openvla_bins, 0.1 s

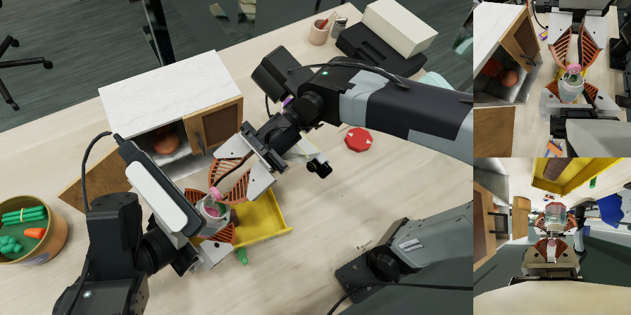R -26 53 481, -73 67 11, 63 73 -27, 25. L -46 108 542, 56 -22 80, 67 69 -27, 63. Camera 659, 0 -46 -89

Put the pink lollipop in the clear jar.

128 130 130 127 129 127 26 128 128 128 128 128 128 112
